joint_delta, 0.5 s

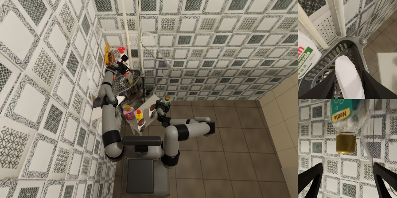R joints -48 58 -92 -126 -116 27 -83, 424 -162 84, 83 -35 -44, 38 92 -2, 71. L joints -86 11 -100 -21 91 16 -48, 669 150 215, 51 -51 -69, -70 -71 1, 36. Camera -158 -35 1229, 47 0 -88, 0 -100 0

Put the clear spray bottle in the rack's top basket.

R490472468550469550496500 L506499498498500499511464
